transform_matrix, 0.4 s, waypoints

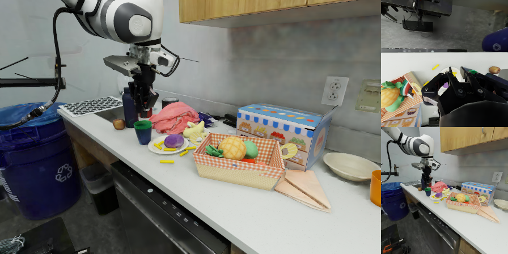R 491 243 201, -9 20 -98, -5 98 20, 32. Camera 175 -345 403, 63 68 -38, 73 -68 -2
matrix: -0.995 -0.053 -0.087 0.491 -0.070 0.977 0.199 0.243 0.074 0.204 -0.976 0.201; gripper: 0.032

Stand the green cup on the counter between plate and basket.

matrix: -1.000 -0.001 -0.003 0.573 -0.001 0.985 0.171 0.356 0.003 0.171 -0.985 0.136
